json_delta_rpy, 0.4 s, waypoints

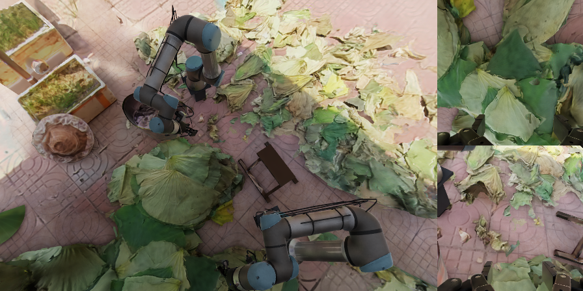R 195 -142 400, -55 -5 -83, -38 91 19, 65. L 379 614 617, 47 2 -88, -2 100 1, 87. Camera 295 418 1712, -14 -29 -95, -90 44 0

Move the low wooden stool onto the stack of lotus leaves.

{"right": {"position": {"x": -111.1, "y": 155.2, "z": -95.5}, "rotation": {"roll": -8.7, "pitch": 10.6, "yaw": -3.4}, "grip": 0.73}}
